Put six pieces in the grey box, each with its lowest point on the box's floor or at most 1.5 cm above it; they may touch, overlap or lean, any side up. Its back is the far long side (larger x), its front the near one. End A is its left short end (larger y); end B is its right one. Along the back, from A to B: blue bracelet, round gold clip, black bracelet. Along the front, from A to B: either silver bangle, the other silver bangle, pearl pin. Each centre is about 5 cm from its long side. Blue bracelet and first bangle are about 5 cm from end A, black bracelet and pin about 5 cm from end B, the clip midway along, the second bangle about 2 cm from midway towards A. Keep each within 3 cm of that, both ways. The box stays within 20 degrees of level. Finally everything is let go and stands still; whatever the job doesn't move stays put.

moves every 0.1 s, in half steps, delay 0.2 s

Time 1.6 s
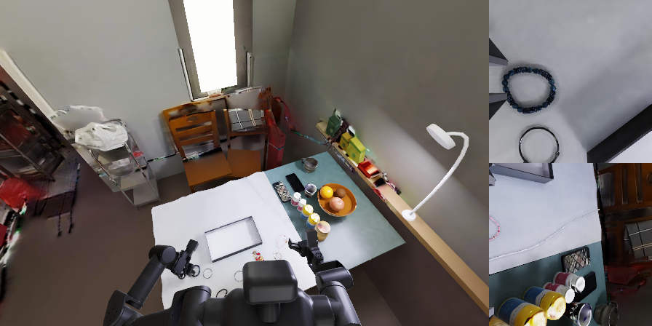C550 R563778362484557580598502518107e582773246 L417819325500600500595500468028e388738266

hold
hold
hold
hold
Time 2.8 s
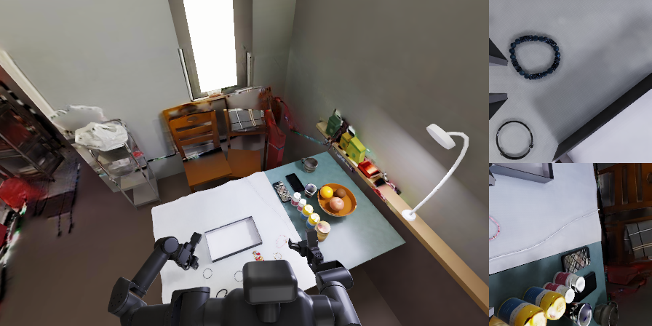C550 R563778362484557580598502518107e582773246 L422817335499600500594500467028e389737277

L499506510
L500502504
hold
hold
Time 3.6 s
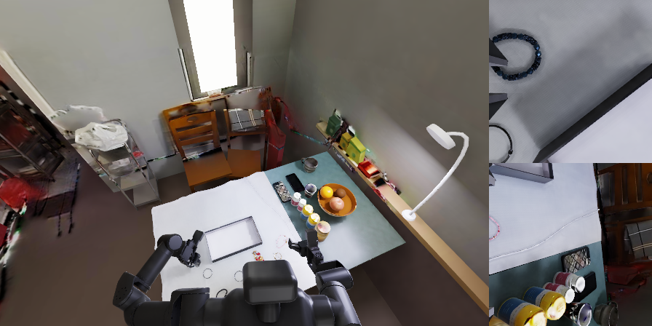C550 R563778362484557580598502518107e582773246 L422821339499600500594501467028e390738282

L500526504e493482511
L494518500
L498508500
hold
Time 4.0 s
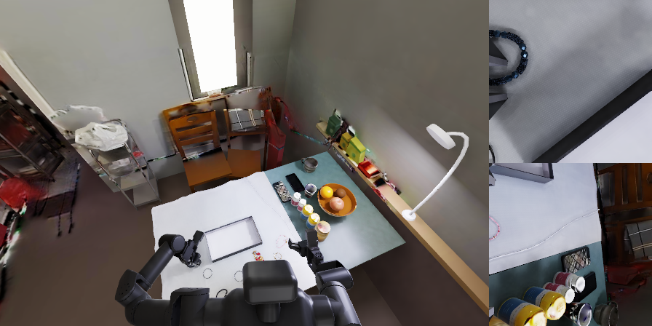C550 R563778362484557580598502518107e582773246 L422827341500600500595500467028e390738284

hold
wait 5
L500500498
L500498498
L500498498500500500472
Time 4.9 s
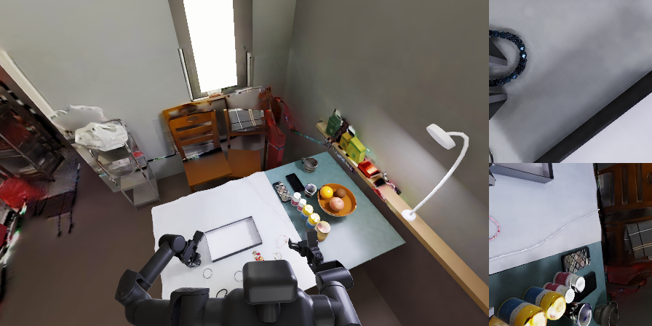C550 R563778362484557580598502518107e582773246 L422827341500600500594500467028e390738284

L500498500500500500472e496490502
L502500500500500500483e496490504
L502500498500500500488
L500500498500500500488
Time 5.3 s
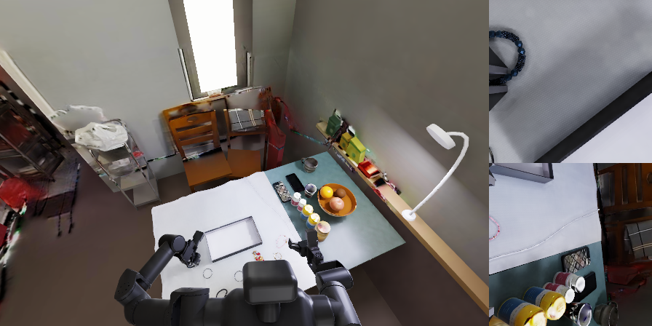C550 R563778362484557580598502518107e582773246 L421827341500600500595500467013e390737284

L500500498500500500488
L502484500
L502468500
L507444515
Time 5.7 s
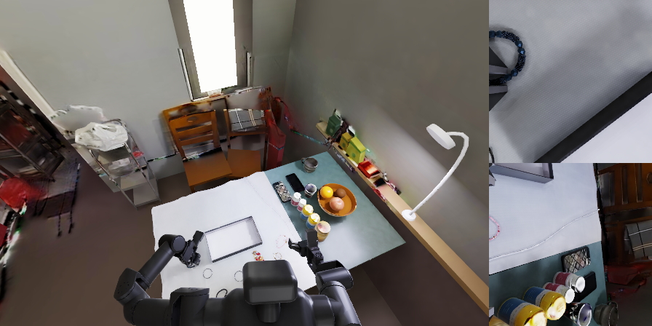C550 R563778362484557580598502518107e582773246 L421827341500600500595501467013e390736284

L514430523
L521440532
L523458534e503484534
L518482520e502486524
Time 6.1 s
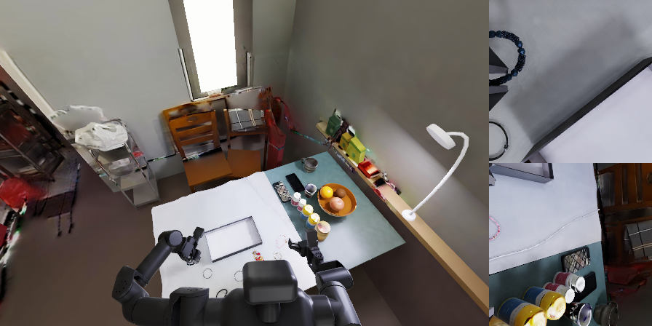C550 R563778362484557580598502518107e582773246 L424816342499600500595501468013e389734286

L501492508
hold
hold
hold
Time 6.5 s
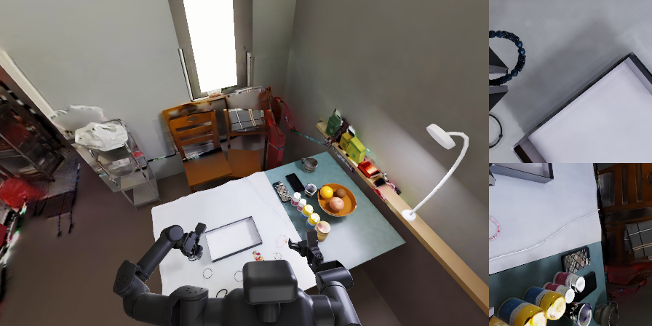C550 R563778362484557580598502518107e582773246 L426812345499600500595501467013e389732290

hold
L515492515
L528486528
L550480554
L564476572
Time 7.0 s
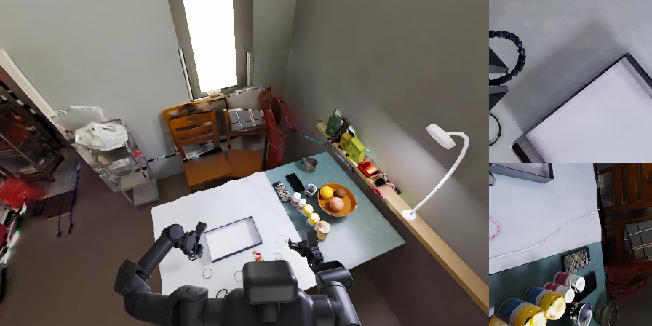C550 R563778362484557580598502518107e582773246 L428811347499600500595501468013e391733292

L579480587e555504593
L583488593e564496598
L571502584
L562514569
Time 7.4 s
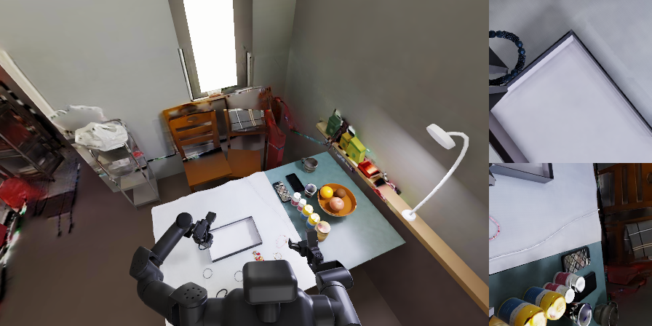C550 R563778362484557580598502518107e582773246 L442808361500600500595500468013e400736306

L537542541
L522560522
L508570505e519510510
L506568499e511504507
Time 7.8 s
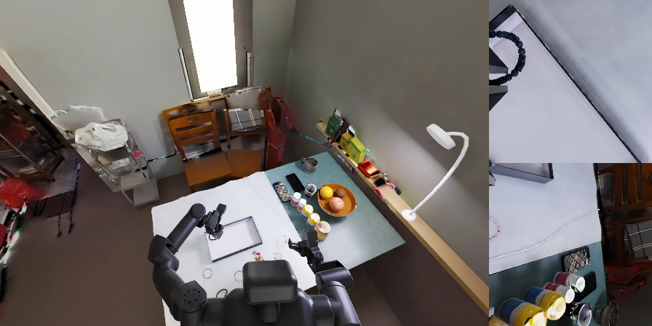C550 R563778362484557580598502518107e582773246 L452813374499600501594501467013e411738318

L494550500
L498534498
L500518498498500500514
L500508496498500500512
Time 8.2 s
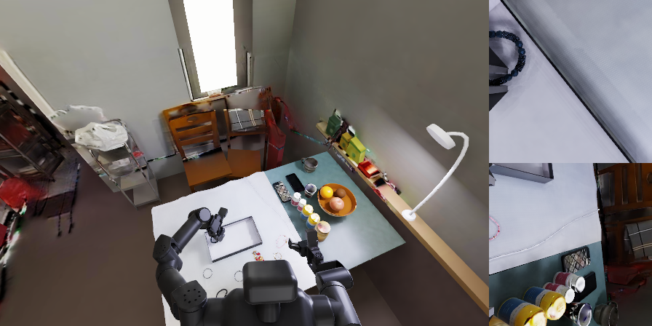C550 R563778362484557580598502518107e582773246 L453824374500600501595500467013e414740319

L500502498500500500510
hold
hold
hold
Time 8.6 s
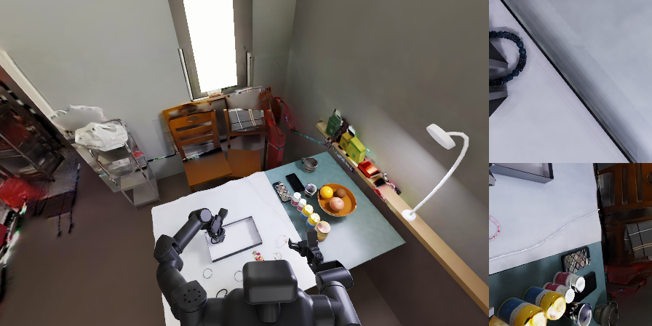C550 R563778362484557580598502518107e582773246 L453826374500600500595500467023e415740319

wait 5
L500480500
L500460500
L496440482
L493432461
L486446427e430470450
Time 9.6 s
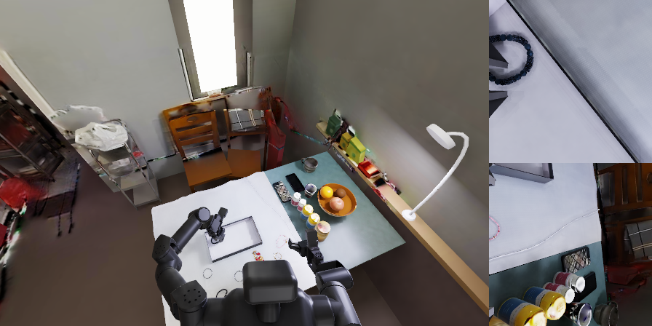C550 R563778362484557580598502518107e582773246 L453821373500600500595500468024e412739318

L486462401e423470433
L478484376
L481498366
L484516372
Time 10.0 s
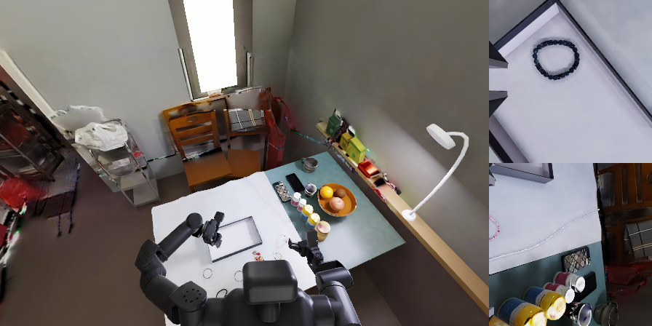C550 R563778362484557580598502518107e582773246 L450811361500600501595500468024e401734310

L487528387
L489534409
L492538429
L496532452
